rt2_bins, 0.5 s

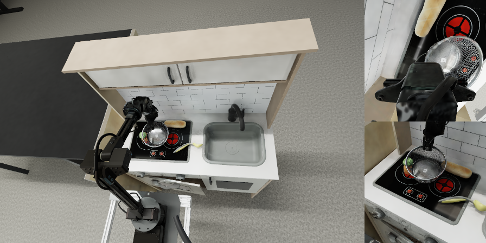R 341 33 95, 2 12 -99, -92 -38 -6, 4. Camera -10 -252 766, 45 20 -87, 7 -98 -19

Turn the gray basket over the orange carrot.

0 123 133 156 171 69 135 255
